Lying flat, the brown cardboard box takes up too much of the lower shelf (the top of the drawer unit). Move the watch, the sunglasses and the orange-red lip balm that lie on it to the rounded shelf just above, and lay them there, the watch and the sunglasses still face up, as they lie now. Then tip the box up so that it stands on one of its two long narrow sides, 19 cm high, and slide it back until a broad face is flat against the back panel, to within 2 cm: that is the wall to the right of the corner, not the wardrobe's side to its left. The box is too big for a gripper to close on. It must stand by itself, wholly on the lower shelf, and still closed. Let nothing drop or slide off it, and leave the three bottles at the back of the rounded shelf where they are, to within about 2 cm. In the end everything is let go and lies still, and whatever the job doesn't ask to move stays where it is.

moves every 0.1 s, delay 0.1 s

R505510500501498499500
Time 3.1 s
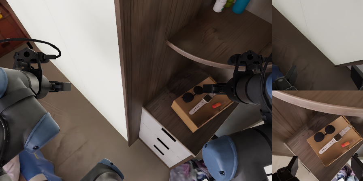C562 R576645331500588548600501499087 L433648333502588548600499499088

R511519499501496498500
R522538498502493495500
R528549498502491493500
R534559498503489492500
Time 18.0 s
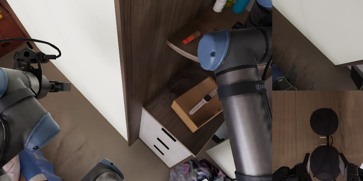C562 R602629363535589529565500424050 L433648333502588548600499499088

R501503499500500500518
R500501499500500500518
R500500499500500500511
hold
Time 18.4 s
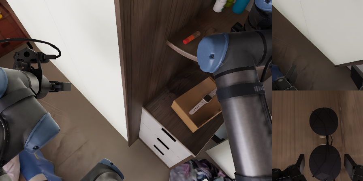C562 R602630363535589530565500424067 L433648333502588548600499499088

hold
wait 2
R499488498
R498476497
R492467481501499500500
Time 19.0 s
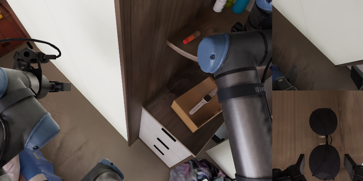C562 R601626362535589530565500424067 L433648333502588548600499499088

R487469466503498500500
R480479445505497500500
R477489437506496499500
R476514436507496498500
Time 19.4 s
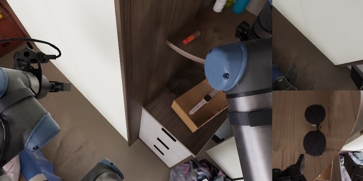C562 R595618345534587536568504426067 L433648333502588548600499499088

R477531442508496497500
R480554458507498497500
R483561470507498497500
R488570484505500497500
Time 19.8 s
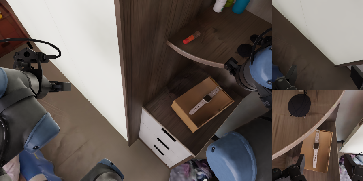C562 R587634328536582544570507429067 L433648333502588548600499499088

R490572489505500497500
R493574498503501498500
R495574502503501498500
R499573511501501499495
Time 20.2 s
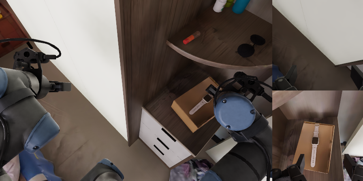C562 R584661326539579548570509429067 L433648333502588548600499499088

R501573516500502499495
R506570526497502500494
R509567532495503500500
R515561541492503501500
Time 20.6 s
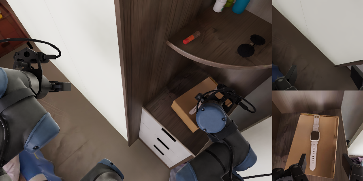C562 R585684333540579547569508428061 L433648333502588548600499499088

R517558545491504502500
R518551544491504502500
R517544541493503502500
R514532529496502502500
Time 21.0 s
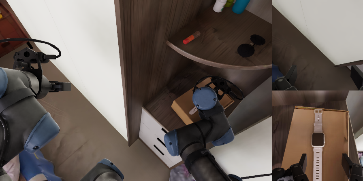C562 R591704349540584536565502424061 L433648333502588548600499499088

R511525519
R505512508
R503505503
R500500500
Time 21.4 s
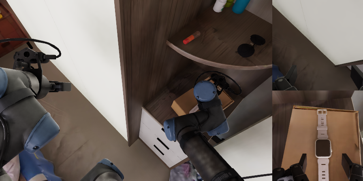C562 R595712355539585534564501423061 L433648333502588548600499499088

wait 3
R504509504
R508517507
R512525510
R512526509
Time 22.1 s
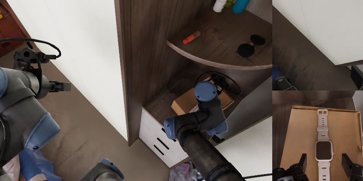C562 R597717357539585534564501423061 L433648333502588548600499499088

R509521507
R507514504
R503507502499500500460
R502504500499500500460
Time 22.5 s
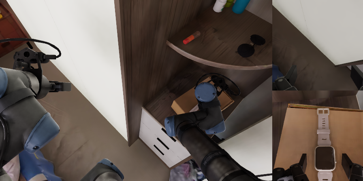C562 R600723359539586534564501423059 L433648333502588548600499499088

R500501500499500500460
R500500500500500500460
R499489499500500500463
R497479497500500500463
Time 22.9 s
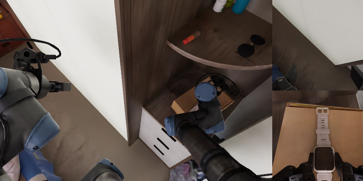C562 R600723359539586533564500423036 L433648333502588548600499499088

R495473496500500500463
R494476495
R496485497
R499493499
